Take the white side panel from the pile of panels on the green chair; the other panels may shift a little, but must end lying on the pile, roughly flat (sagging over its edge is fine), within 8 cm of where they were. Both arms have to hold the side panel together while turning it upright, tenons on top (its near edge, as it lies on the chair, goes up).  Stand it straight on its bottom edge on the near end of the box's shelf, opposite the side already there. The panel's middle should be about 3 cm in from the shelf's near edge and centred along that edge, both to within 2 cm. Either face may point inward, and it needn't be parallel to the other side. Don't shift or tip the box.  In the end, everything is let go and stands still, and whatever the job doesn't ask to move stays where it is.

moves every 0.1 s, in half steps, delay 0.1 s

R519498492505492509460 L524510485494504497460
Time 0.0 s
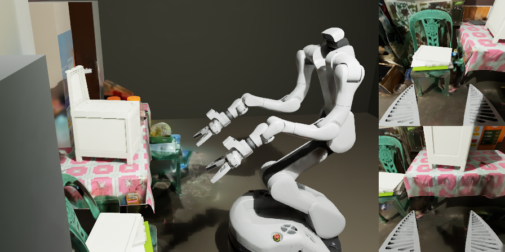C520 R504711764423563490488501599119e658655775 L523711651423563490486500599119e672654659 E500530

R538496487510484517460 L550522472487508494460
R569500483519476527462 L585538455477514491460
R586502479524470533487 L604548443473518488465
R605504472525464538495 L618554433470520486473
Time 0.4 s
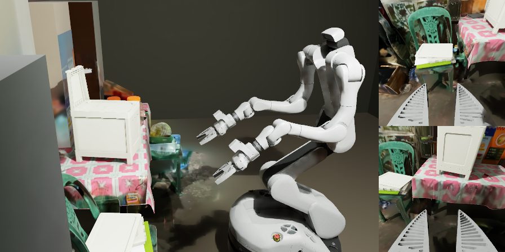C520 R513708759414549483474487596061e672656783 L536716643425565488495512599046e682653652 E500530

R611504470527460540500 L620554431470520486494
R613504467527458542500 L622554434470520486500
R613504467529460542500 L622552432468520486500
R613500467529460542500 L622552434468520486500
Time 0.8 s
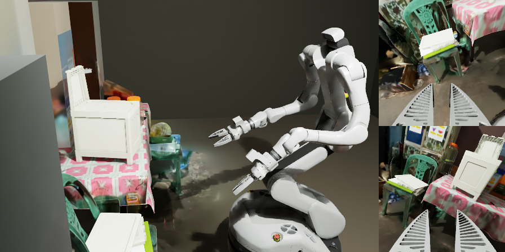C520 R537706751410523463457455578061e692654800 L562727628430569483512536593038e702646639 E500530

R612498464527458540500 L622554436470522486500
R610498464527458542500 L624554436470522486500
R608498464527460542500 L626556436470522486500
R606496464525460542500 L626556436470520486500
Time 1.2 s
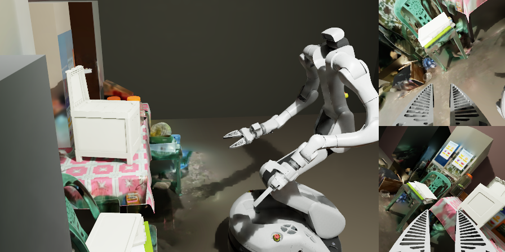C520 R560705742419507441456428553061e693650811 L585736614433571478529552580038e716636631 E500530

R600488465525460542500 L626554434470520486500
R597488467525460542500 L626554436470520486500
R597488469525460542500 L624554436470520486500
R597490469527460542500 L624554436470520484500
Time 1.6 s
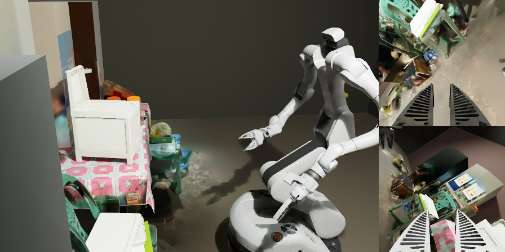C520 R580704735436498423467411530061e690648818 L605745603435571473542563565038e724628627 E500530

R595490468527460542500 L622552436470520484500
R589490471525464542500 L619550439472520486500
R580488474523466539500 L615548443474520486500
R565492478518474531500 L595540452477516489500
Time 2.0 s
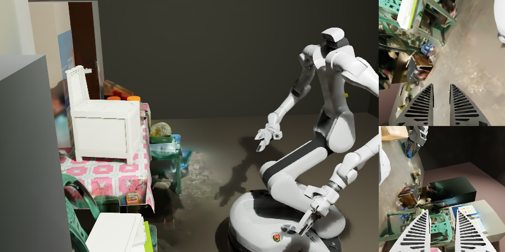C520 R601702728462498408492400505061e688645826 L630755588438571466557570542038e728622624 E500530

R554496485515480524500 L574530461483514492500
R531498492508488513500 L539516481491508495500
R510498499 L515506494
R504502501
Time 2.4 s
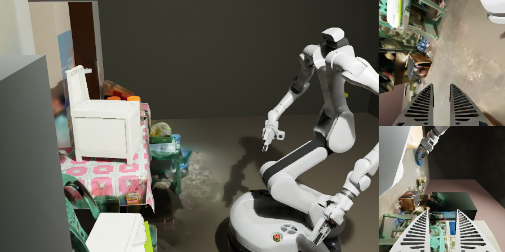C520 R607702727469500405500400500061e687643829 L637758585439571465561571536038e728621624 E500530

hold
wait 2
B505502494
B510503489
B514505485
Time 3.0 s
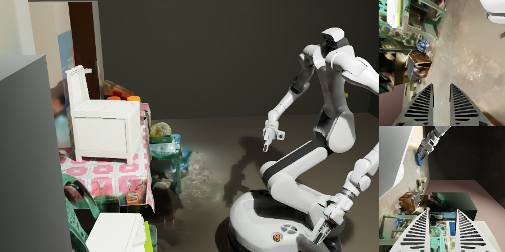C520 R607702727468500405500400500061e687643828 L636758585438571465561571535038e725621622 E500530

B518507484
B520508483
B520508483
B520509483
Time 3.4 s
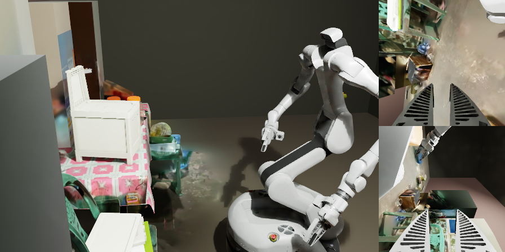C520 R603702726465500406500400500061e687643825 L627758583437571467563571533038e719621618 E500530

B520509483
B520509483
B520509483
B521509483
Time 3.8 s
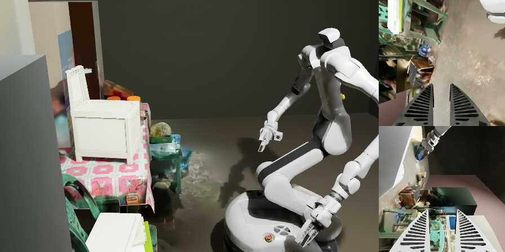C520 R599702725462500408500400500061e686643822 L618758582436571469564571531038e712621614 E500530

B521509483
B521508483
B521508483
B520508483
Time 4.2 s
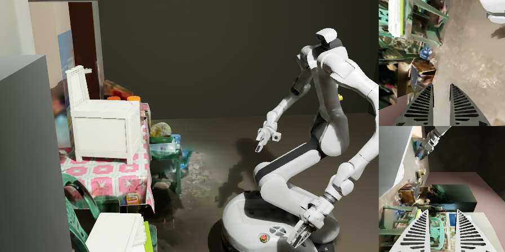C520 R594702725458500409500400500061e685643818 L608758580435571472565571528038e702621609 E500530

B520509483
B520509483
B520509483
B520509483
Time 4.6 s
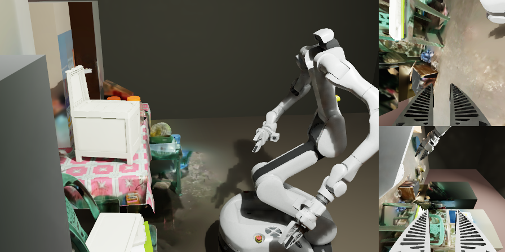C520 R590702724456500410500400500061e684643814 L600758580434571474566571526038e695621605 E500530

B520509483
B520509483
B520509483
B520509483
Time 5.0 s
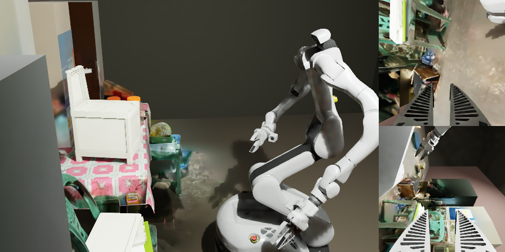C520 R585702724452500412500400500061e683643810 L589758579433571476567571523038e685621601 E500530

B520509484
B520509483
B520509483
B520509483
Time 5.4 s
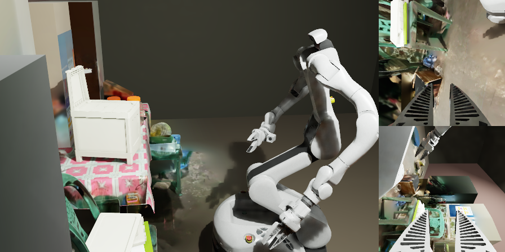C520 R581702724449500414500400500061e681643807 L580758579432571479567571521038e676621597 E500530

B521509483
B521509483
B521509483
B520509483
